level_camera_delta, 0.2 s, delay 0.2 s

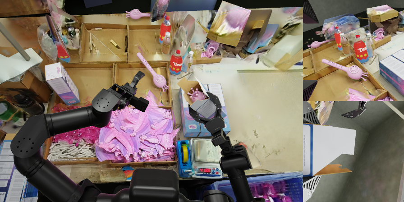R 215 856 433, -52 -28 80, 78 -53 33, 86. L -57 920 548, 32 57 76, -40 80 -44, 108. Camera 1282, 0 90 43, 100 -1 0

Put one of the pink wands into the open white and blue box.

R558472422482450529483 L444506488495488484499
